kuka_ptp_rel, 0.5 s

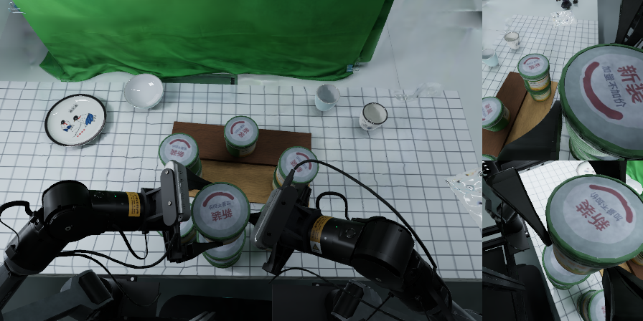R joints 57 63 -87 2 67 -11, 130 -60 383, 29 66 -70, 93 -37 3, 0. L joints -45 66 -83 -28 65 35, 136 18 382, 14 -80 -58, -99 -17 0, 94. Camera 12 -29 938, 38 0 -93, 4 -100 2

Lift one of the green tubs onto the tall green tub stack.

R: PTP_REL {A1 2.24, A2 -3.86, A3 10.93, A4 -0.92, A5 -7.00, A6 0.59}
L: PTP_REL {A1 -1.97, A2 -3.61, A3 10.84, A4 -0.56, A5 -7.11, A6 2.20}
L: GRIP(53.8)
